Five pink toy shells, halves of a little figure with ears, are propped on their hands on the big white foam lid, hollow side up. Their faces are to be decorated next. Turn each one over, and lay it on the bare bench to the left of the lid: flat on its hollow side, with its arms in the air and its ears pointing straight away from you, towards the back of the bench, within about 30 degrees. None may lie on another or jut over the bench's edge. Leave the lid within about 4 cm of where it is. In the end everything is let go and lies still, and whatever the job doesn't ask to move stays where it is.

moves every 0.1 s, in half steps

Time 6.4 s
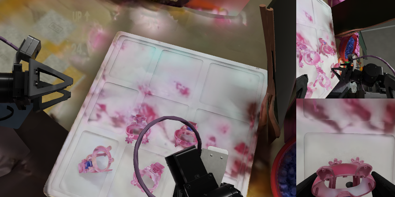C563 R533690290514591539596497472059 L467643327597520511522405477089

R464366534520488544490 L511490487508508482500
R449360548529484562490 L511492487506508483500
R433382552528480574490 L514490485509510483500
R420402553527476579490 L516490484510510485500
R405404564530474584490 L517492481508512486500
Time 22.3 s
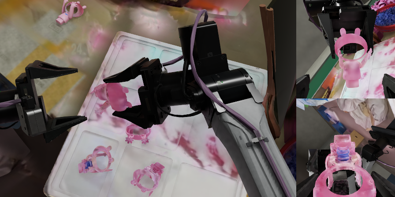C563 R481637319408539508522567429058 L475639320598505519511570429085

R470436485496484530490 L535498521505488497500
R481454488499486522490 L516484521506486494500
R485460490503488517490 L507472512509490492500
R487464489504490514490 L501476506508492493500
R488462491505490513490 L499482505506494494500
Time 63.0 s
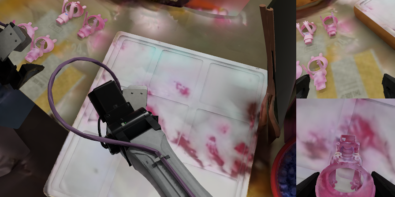C563 R496690325504589546600498496059 L434674366559558556557518420085

R511488503 L576424427552548491500
R508446502502506515490 L575430422552548491500
R505404501504510528490 L576434419552548491500
R501378497503522554490 L574436416552548491500
R495354496505530578490 L571440415552546491500
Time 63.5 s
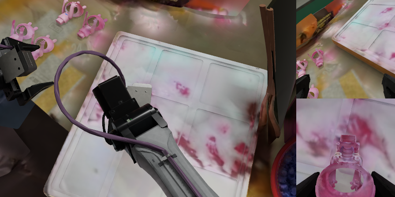C563 R496684324497590544599508491059 L446664352576541551537538415085

R488354491503536597490 L570442414554546490500
R484376484498536605490 L569446412553546488500
R475398477492530611490 L568448410553546488500
R469406474489526613490 L567448411554544490500
R469398470486518616490 L566448409554542490500
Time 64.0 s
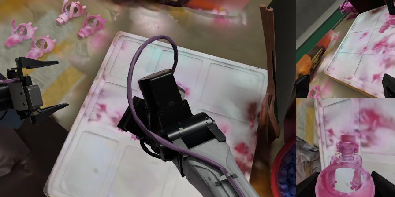C563 R495670319460580544575556466059 L459657336590523537517559421085

R469380467487514618490 L566450409554542490500
R473366460487504618490 L568454413553540488500
R477358451488496615490 L570458416552538486500
R477362448488484608490 L573462426549532486500
R480368445488476599490 L575462438547526485500
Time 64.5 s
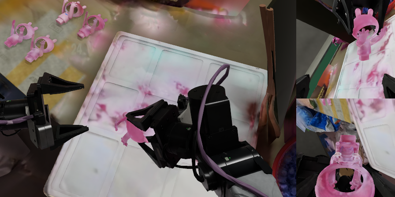C563 R492656311423550540527582450059 L475652319599510514500578438085

R476386463491472581490 L574468464537516488500
R474404475494470566490 L571472482530506488500
R477420483501476546490 L556470500524498489500
R484450488504482530490 L545462511521494488500
R492470491504486519490 L527458515518492487500
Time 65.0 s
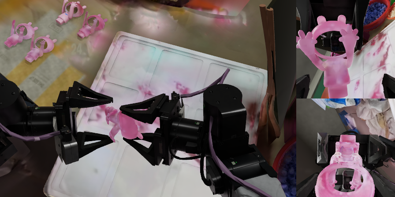C563 R487644309408526530506584446059 L487652314600508505496584445085

R497476490504490511490 L516464512515492489500
R501480490503492510490 L507472508511494491500
R501480490505492509490 L506474506509494492500
R501480490505492509490 L505476504509496492500
R503482489506492506490 L504478502509496492500
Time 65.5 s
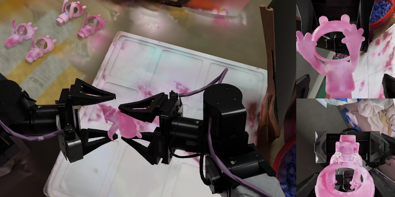C563 R487643309407524529504584446059 L488651315600506507499585447085

R503484489506492506490 L504478502508496493500
R504486491506494506490 L504478502508498493500
R504484491506494506490 L503480501508498493500
R504484491506494506490 L503478501508498493500
R504486491505494504490 L503478501508498493500
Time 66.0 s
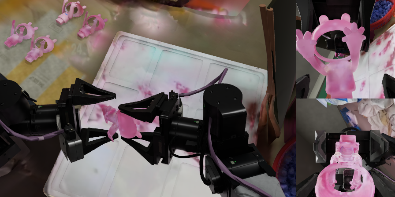C563 R487643309407523529504584446059 L488651316600506507499585448085

R504486491505494504490 L503478501506498494500
R504486491506494506490 L503478501506498494500
R504486491506494506490 L503480501506498494500
R504486491506494506490 L503480501506498494500
R504486491503494505490 L503480501506498494500
R504486491503494505490 L503480501506498494500
R504488491503494505490 L503480501506498494500
R505488493503496505490 L502480499506498494500
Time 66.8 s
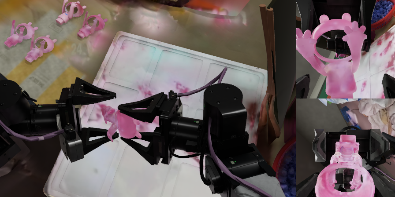C563 R486643309407523528504584447059 L489650316600505507500586449085

R505490493503496505490 L500482500505498497500
R505490493502496503490 L500488500
R505492493 L500488500
R505492493 L499496498
R505492493
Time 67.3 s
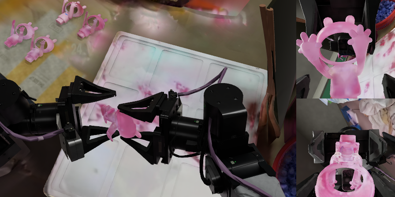C563 R486642309407522528504585447059 L489648316600503508501587450085

R505492493
R505492493
R506494494
R504494495
R502496496
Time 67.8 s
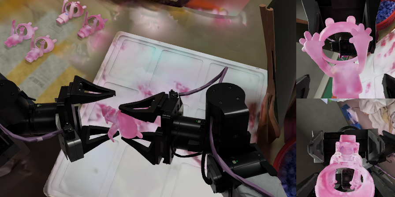C563 R487642308406521527504585447059 L489648316600503508501587451085

R500496496
R499498498 L496508505498500501486
R496502500499502498490 L492510509499500503486
R496502500 L492508509499500503481
L494508506498500501488
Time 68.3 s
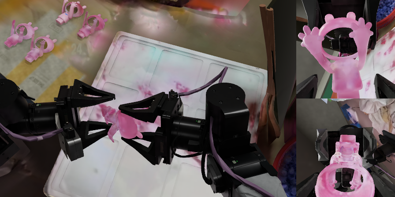C563 R487642308406521527504585447059 L488648317599504509501587451063

L497508502498502501494
L497506499
L497506499
L497506499
L497506499498502501460
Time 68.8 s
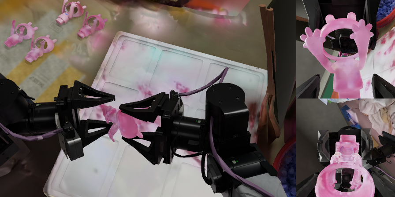C563 R487642309406522528504584446059 L488648317599504510501587451051

L497506499498502501460
L497506499498502501479
L498504501498502501484
L498504501500502500484
L498504501498502501484
R499498498500500500531 L498504501
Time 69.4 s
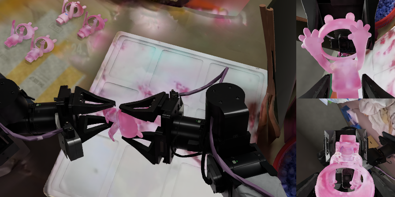C563 R487642309407522528504584446064 L488648317599504509501587451036

R499498498500500500531 L498504501
R499498498501500502521 L498504501
L498504501
hold
hold
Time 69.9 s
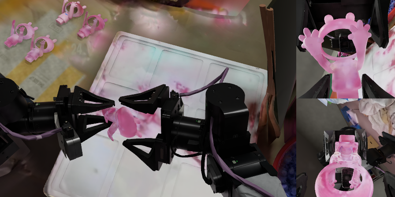C563 R487642309407522528504584446089 L488649317600504509501587450036

R505496497 L490504499
R509496495 L479504500497498499490
R528492489 L452514521482488505490
R546484480 L428524539468478509490
R563476466 L420538562450468513490
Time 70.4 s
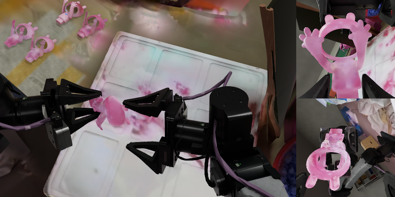C563 R490643308407523529503583444089 L480648323598506518504584446036

R575470457505496501500 L427556574435462515490
R573476447504494500500 L436568585424456516490
R567482441504492500500 L441564589423454514490
R559488438503492501500 L442564596425448513490
R555490439501492502500 L438572598425444513490
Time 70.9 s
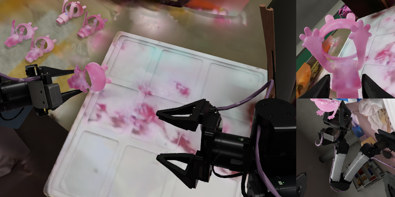C563 R504640300407522531502584446089 L466658340588526539519557420036

R542490448501492502500 L435580595425442513490
R532492456501492502500 L432582594427440514490
R520494466501492502500 L427584590432438514490
R512496472501492502500 L427586586435438515490
R507496480501494502500 L424594581436436514490
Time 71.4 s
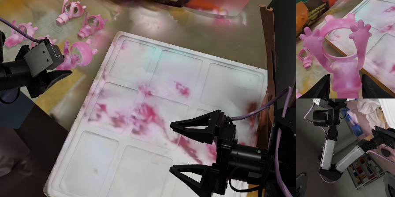C563 R509639295407522529503584446089 L454673359568553551546523414036

R506494483503494501500 L422598577437436515490
R505494485 L425604566443438517490
R506492487 L428608560449442515490
R507490489 L441608541460452514490
R507488489 L451606531468460512490
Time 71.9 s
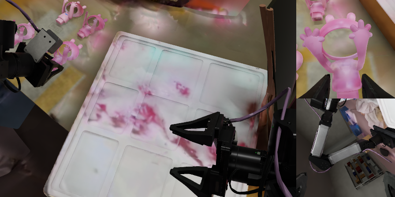C563 R509640295407523528504584445089 L442693370545575548572501430036

R506488490 L466584517480472509490
R506488490 L479560516491482505490
R506486490 L488530519502490503490
R506488490 L492514518505492501490
R506488490 L494506513505494501490
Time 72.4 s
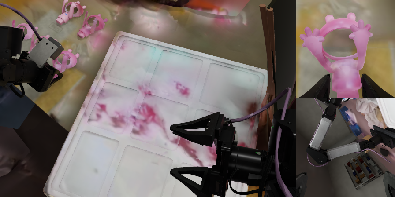C563 R509640295407523528504584445089 L440703372539580545577498436036

R506488490 L494504510
R506488490 L494506506
R506486490 L495508503
R504488491 L494508501
R503492494 L494510501
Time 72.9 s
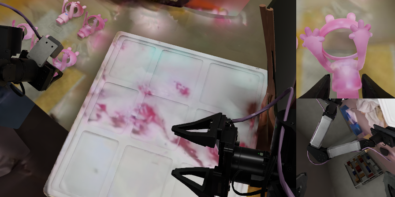C563 R509639294407522528504584446089 L440702372539579547577499437036

R501494495 L494510501
R501496497 L494510501
R501496497 L494510501
R501496497 L496510500
R501496497 L494510501
R501496497 L494510501
R501496497 L494510501
R501496497 L496510500
R501496497 L496510500
L496508500
